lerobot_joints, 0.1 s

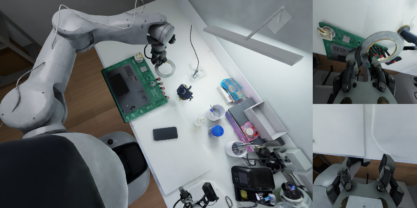R joints 49 -47 -82 -124 59 22 16, 270 -258 101, 0 14 -99, 0 -99 -14, 90. L joints -1 -33 5 -72 -12 38 -73, 468 410 171, 0 0 -100, 42 -91 0, 16. Camera 251 9 911, 13 25 -96, 89 -45 0
{"right_j1.pos": 48.9, "right_j2.pos": -47.2, "right_j3.pos": -81.8, "right_j4.pos": -124.4, "right_j5.pos": 58.8, "right_j6.pos": 22.4, "right_j7.pos": 16.1, "right_grip.pos": 74, "left_j1.pos": -0.8, "left_j2.pos": -33.0, "left_j3.pos": 4.5, "left_j4.pos": -72.4, "left_j5.pos": -12.0, "left_j6.pos": 37.9, "left_j7.pos": -72.9, "left_grip.pos": 13}

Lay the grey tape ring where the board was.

{"right_j1.pos": 48.9, "right_j2.pos": -47.2, "right_j3.pos": -81.8, "right_j4.pos": -124.4, "right_j5.pos": 58.8, "right_j6.pos": 22.4, "right_j7.pos": 16.1, "right_grip.pos": 75, "left_j1.pos": -1.3, "left_j2.pos": -32.5, "left_j3.pos": 4.9, "left_j4.pos": -79.5, "left_j5.pos": -11.0, "left_j6.pos": 38.8, "left_j7.pos": -72.7, "left_grip.pos": 0}
